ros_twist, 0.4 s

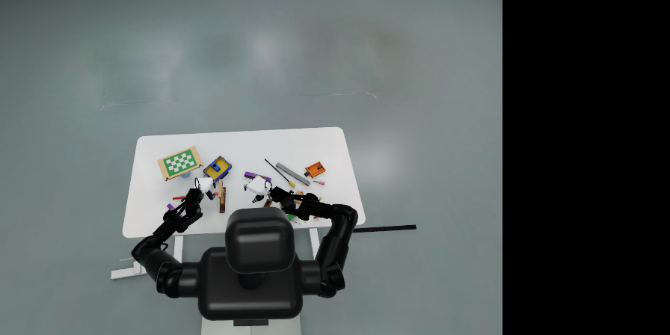R 411 1 67, -20 57 -80, 82 54 18, 59, tips -45 110 188, -44 186 202, -49 123 148, -68 130 138, -88 137 128. L 444 175 50, 3 -52 -86, 100 4 1, 30, tips 36 111 189, 39 178 200, 43 125 148, 65 130 140, 85 134 133. Camera -90 -7 1309, 47 0 -88, -1 -100 0

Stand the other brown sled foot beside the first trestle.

right_twist: {linear: {x: -0.007, y: -0.083, z: -0.019}, angular: {x: -0.47, y: -0.30, z: 0.38}}
right_gripper: {position: 0.047}
right_thumb: {thumb_x: 0.000, thumb_y: 0.007, thumb_z: -0.002}
right_index: {index_x: -0.003, index_y: -0.011, index_z: 0.001}
right_middle: {middle_x: 0.000, middle_y: 0.000, middle_z: 0.000}
right_ring: {ring_x: 0.000, ring_y: 0.000, ring_z: 0.000}
right_little: {little_x: 0.000, little_y: 0.000, little_z: 0.000}
left_twist: {linear: {x: 0.001, y: 0.000, z: 0.001}, angular: {x: 0.00, y: 0.00, z: 0.00}}
left_gripper: {position: 0.036}
left_thumb: {thumb_x: 0.000, thumb_y: 0.000, thumb_z: 0.000}
left_index: {index_x: 0.000, index_y: 0.000, index_z: 0.000}
left_middle: {middle_x: 0.000, middle_y: 0.000, middle_z: 0.000}
left_ring: {ring_x: 0.000, ring_y: 0.000, ring_z: 0.000}
left_little: {little_x: 0.000, little_y: 0.000, little_z: 0.000}
